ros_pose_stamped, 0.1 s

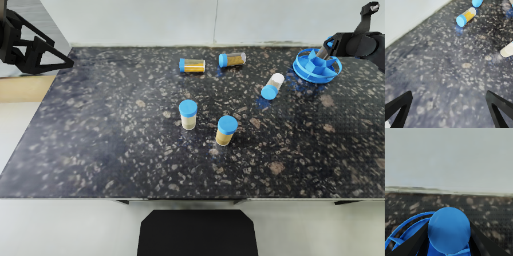R 774 -468 90, 86 3 -51, 4 -100 0, 47. L 560 329 211, 46 -48 -75, -71 -70 1, 99. Base. Camera 219 25 458, 50 0 -87, 0 -100 0
right_pose: {position: {x: 0.7739, y: -0.4684, z: 0.0895}, orientation: {x: -0.869, y: -0.015, z: -0.495, w: 0.009}}
right_gripper: {position: 0.0466}
left_pose: {position: {x: 0.5604, y: 0.3286, z: 0.2113}, orientation: {x: 0.862, y: -0.359, z: 0.328, w: 0.141}}
left_gripper: {position: 0.0992}
base: {forward: 0.0000, left: 0.0000, turn_left: 0.000}

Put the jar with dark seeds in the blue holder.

right_pose: {position: {x: 0.7734, y: -0.4677, z: 0.0880}, orientation: {x: -0.869, y: -0.022, z: -0.494, w: 0.008}}
right_gripper: {position: 0.0619}
left_pose: {position: {x: 0.5603, y: 0.3286, z: 0.2115}, orientation: {x: 0.862, y: -0.359, z: 0.328, w: 0.141}}
base: {forward: 0.0000, left: -0.0001, turn_left: 0.001}
